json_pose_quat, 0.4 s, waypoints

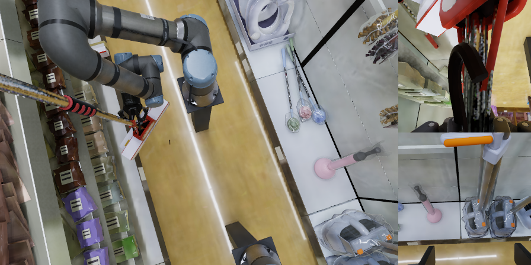R 373 -426 1067, 46 -2 -89, -2 -100 1, 88. L -315 311 564, -17 -83 -53, 98 -18 -3, 26. Camera -118 2 1645, 6 18 -98, 95 -30 0
{"right": {"position": [0.373, -0.426, 1.067], "rotation": [0.007, 0.972, -0.008, 0.236], "gripper": 0.088}, "left": {"position": [-0.315, 0.311, 0.564], "rotation": [0.300, 0.666, 0.566, -0.383], "gripper": 0.026}}

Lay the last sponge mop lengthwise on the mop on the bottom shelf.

{"right": {"position": [0.373, -0.426, 1.068]}, "left": {"position": [-0.310, 0.425, 0.561], "rotation": [0.234, 0.750, 0.429, -0.445], "gripper": 0.000}}
